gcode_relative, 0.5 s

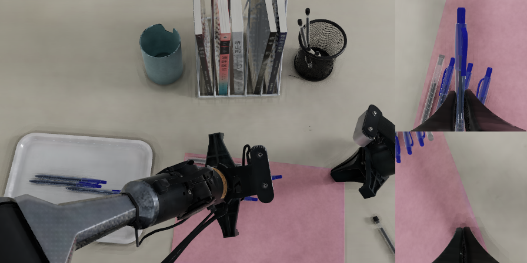R 288 -241 15, -5 69 -72, 80 -40 -44, 0. L 257 -53 52, 32 -36 -88, -95 -14 -29, 7. Camera 3 -4 853, 40 2 -92, 1 -100 -2

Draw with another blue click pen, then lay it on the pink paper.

T2 G91 G1 X0.5 Y-0.3 Z-0.5 A-0.3 B-0.1 C0.0 S0.0
